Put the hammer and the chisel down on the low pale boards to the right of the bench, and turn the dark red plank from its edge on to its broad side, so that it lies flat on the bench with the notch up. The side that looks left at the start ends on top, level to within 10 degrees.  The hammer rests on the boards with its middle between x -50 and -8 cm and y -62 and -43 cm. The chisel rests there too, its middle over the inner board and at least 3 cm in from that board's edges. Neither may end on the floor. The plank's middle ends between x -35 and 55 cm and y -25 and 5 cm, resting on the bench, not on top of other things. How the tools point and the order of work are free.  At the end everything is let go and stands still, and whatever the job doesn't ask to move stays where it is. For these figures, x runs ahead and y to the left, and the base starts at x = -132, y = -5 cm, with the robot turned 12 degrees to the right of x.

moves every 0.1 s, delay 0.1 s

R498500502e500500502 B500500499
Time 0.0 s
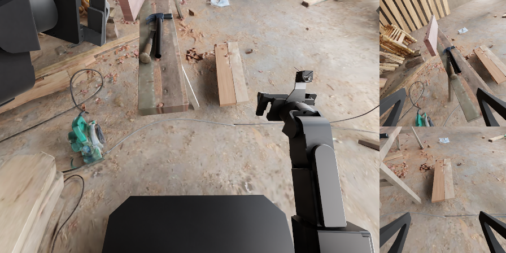C560 R564601337501541591600500499099e575608221 L452534332503532595594530487100e383547271

R490497506501498503500e500501507
R480493513502496507500e501500516
R467489521502494510500e502500526
R459487526502492511500e503499535
R452485529501490513500e505497541
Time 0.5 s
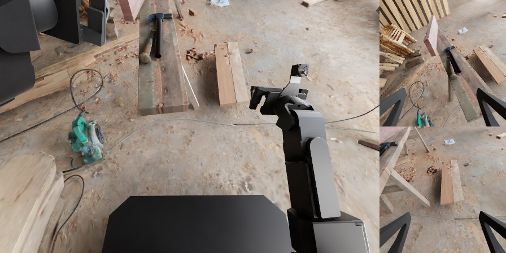C560 R557598342492539592599512503099e575607227 L452534332503532595594530487100e383547271

R447486529499489514500e506494546
R441485529498488513500e506491552
R437486527496486512500e505487555
R434488524493485511500e505482558
R436491520490486509500e504477561
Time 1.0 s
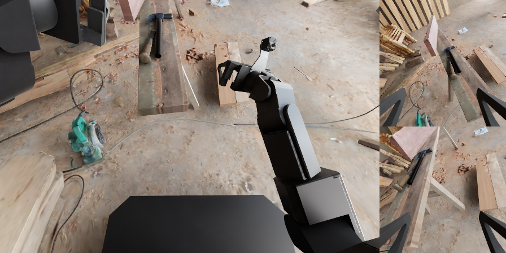C560 R532592354467537587591537518099e577604248 L452534332503532595594530487100e383547271

R437495516489486505500e504472561
R442501511487487502500e504466560
R450507507484489498500e504461558
R462512505483491494500e503457556
R472516504483493492500e503453552
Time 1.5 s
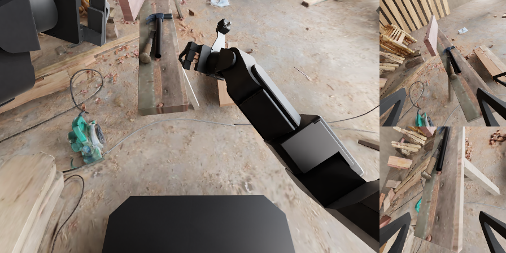C560 R499591360444553563580555524099e578587279 L452534332503532595594530487100e383547271

R487520504482496488500e503450547
R502522505482499485500e502447543
R515520507484502483500e502446538
R527518509485505482500e501445532
R536514509485508482500e501446527
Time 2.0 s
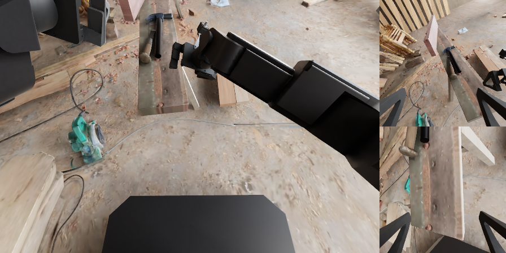C560 R495600360455581537589545508099e578562301 L452534332503532595594530487100e383547271

R545508511487511481500e500447522
R549502512489512482500e500450518
R550497512491512483500e500453514
R549494510492513485500e501458510
R546491509494513487500e501463507
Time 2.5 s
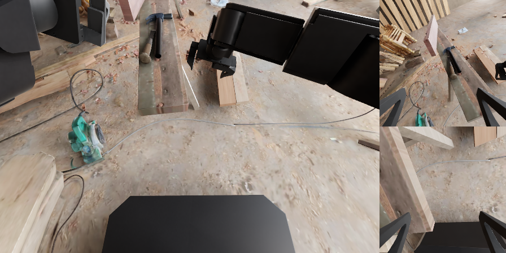C560 R515602362486597521597517482099e578538311 L452534332503532595594530487100e383547271

R541489508496511489500e501468505
R534489507497509491500e501474503
R526491505498507494500e500481502
R516495503499505496500e500489501
R510498503500502498500e500495500
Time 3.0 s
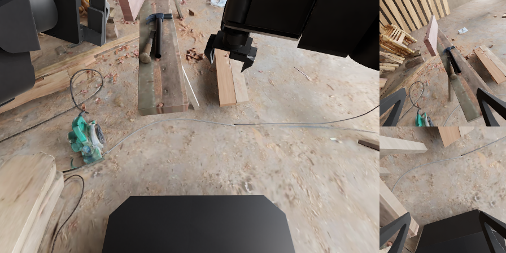C560 R530598364503599513594502465099e578526313 L452534332503532595594530487100e383547271

R504500502
R503499502
R503499502
R503499502
R503499501
R503499501
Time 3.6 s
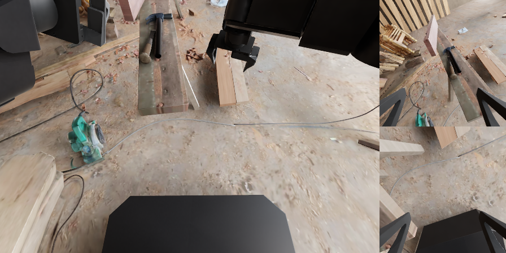C560 R531598364504599513593501464099e578525313 L452534332503532595594530487100e383547271

hold
hold
B505501504
B510502509
B514504513
B518505514
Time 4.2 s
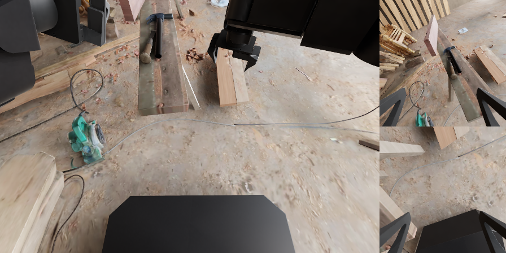C560 R532598365505599513593501464099e578524314 L451534332503532595594530487100e382547271

B520506516
B520506516
B520506516
B520506516
B520506516
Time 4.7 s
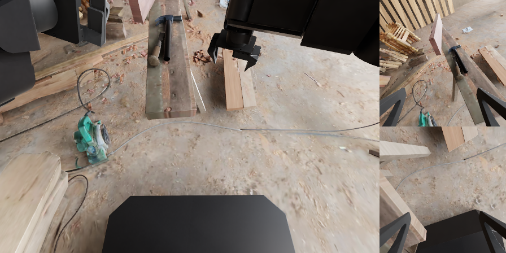C560 R538598366505599513593501463099e583525314 L457534334504532595594530486100e388547273

B520506515
B520506515
B520506515
B519505516
B519505516
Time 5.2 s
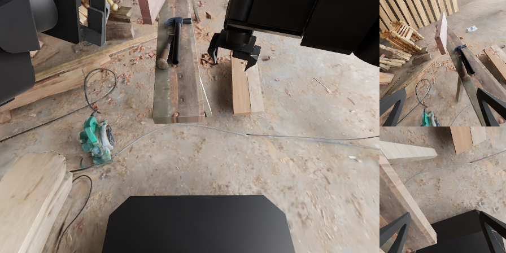C560 R535596365505599513593501464099e581522313 L455532332503532595594530487100e386545271

B519505516
B520506516
B520506516
B520506515
B520506516
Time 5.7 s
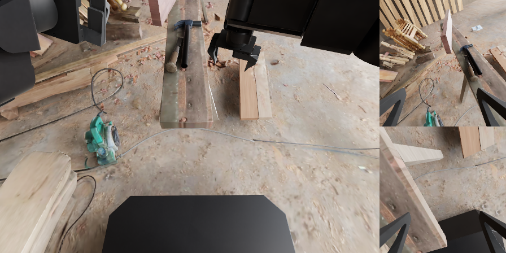C561 R533603363505599513593501463099e579530311 L453539331504532595594530486100e383552270

B520506516
B520506516
B520506516
B520506515
B520505515
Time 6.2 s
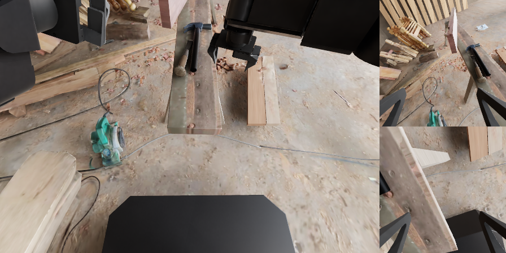C560 R533597365504599513593501465099e580524313 L453533331502532595594530488100e384546270

B520505515
B520505516
B520506516
B520506516
B520506516
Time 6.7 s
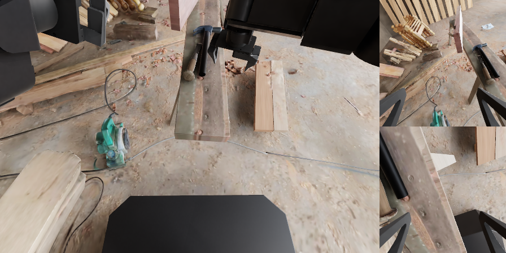C560 R533597367504599513594501465099e580523315 L453533333502532595595530488100e385546271

B520506516
B520505516
B520505516
B519505516
B519506515
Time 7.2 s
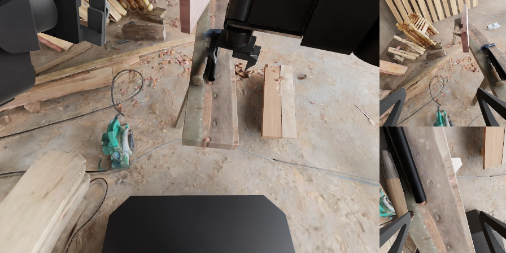C561 R535597362505599513593501464099e581524310 L454533329503532595594530487100e385546268

B519506515
B520506515
B520506516
B520505516
B520505516
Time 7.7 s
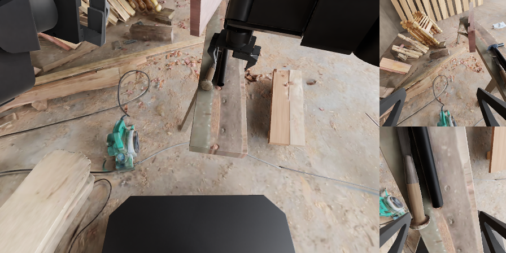C560 R531597368505599513593501464099e577523316 L451533335503532595594530487100e382546274

B520505516
B520505516
B520506516
B520506516
B520506516
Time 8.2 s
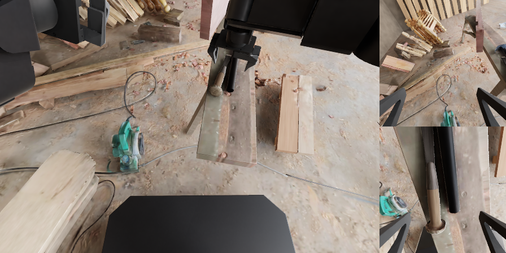C560 R533598364505599513593501463099e578525312 L452534332504532595594530486100e382547272

B515504511
B511503507
B506501503
hold
hold
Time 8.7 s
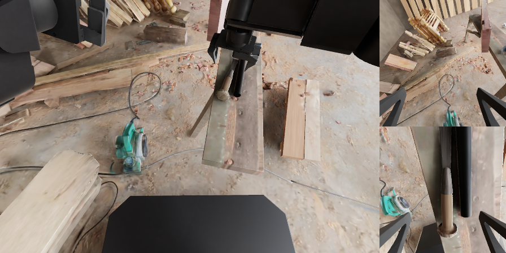C560 R533599365505599513593501463099e579525313 L453535333504532595594530486100e383548272

hold
hold
R499508499500500500460
R499513498500499500460
R500517496499499500460
R501517495498500500475
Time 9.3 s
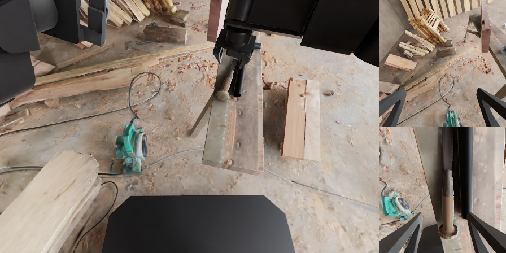C560 R533599366504599515593501464057e579526313 L453535333504532595594530486100e383548272

R501517494498501500491
R501515496
R500517495
R501517495
R499516496499499500500
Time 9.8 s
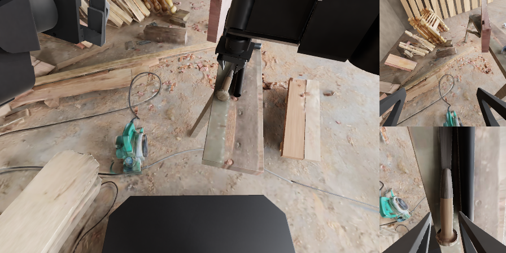C560 R534604365505599514593500464039e579528313 L453535333504532595594530486100e383548272

R499515496
R500512496
R500510496
R500508497
R500508497
